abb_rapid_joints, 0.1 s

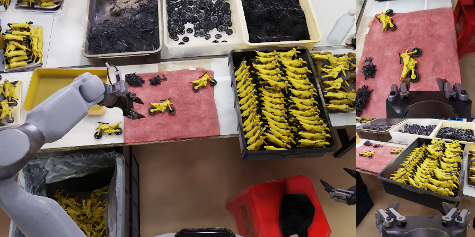R joints -132 50 108 122 50 -35 -55, 295 -447 207, 74 31 -59, 39 -92 0, 90. L joints 129 48 -72 -76 -62 6 43, 606 176 102, 20 -47 -86, -98 -12 -16, 56. Camera 21 28 1145, 46 1 -89, -2 -100 -2
T_ROB_R: MoveAbsJ [-131.5,50.2,108.4,122.0,49.9,-34.7,-55.2], vmax, fine, tool0;
T_ROB_R: g_MoveTo 89.8;
T_ROB_L: MoveAbsJ [128.7,48.5,-71.7,-76.0,-62.1,5.8,43.4], vmax, fine, tool0;
T_ROB_L: g_MoveTo 56.3;

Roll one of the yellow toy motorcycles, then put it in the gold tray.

T_ROB_L: MoveAbsJ [132.2,54.2,-72.4,-68.8,-61.8,4.1,46.2], vmax, fine, tool0;
T_ROB_L: g_MoveTo 55.7;
